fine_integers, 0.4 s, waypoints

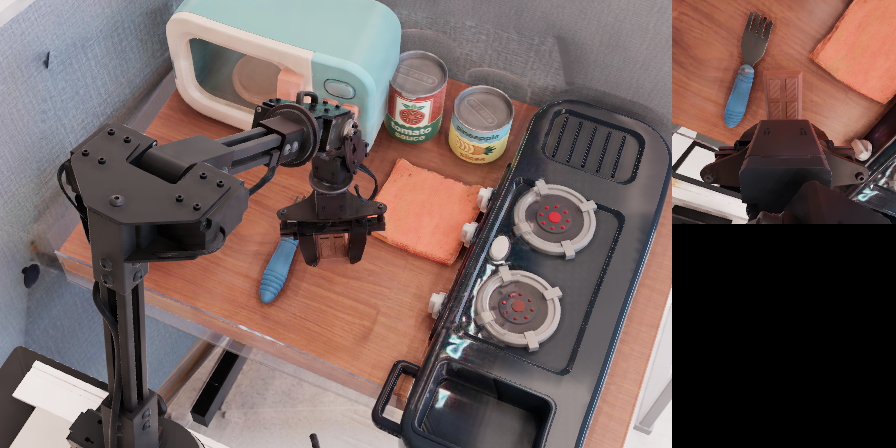R 277 -43 63, -13 -7 -99, 45 -89 1, 31. Camera -170 -238 856, 50 21 -84, 39 -92 0
27747,-4301,6272,30069,7202,-2174,3070

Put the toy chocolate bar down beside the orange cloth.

27662,-4155,6495,30142,7145,-2045,0
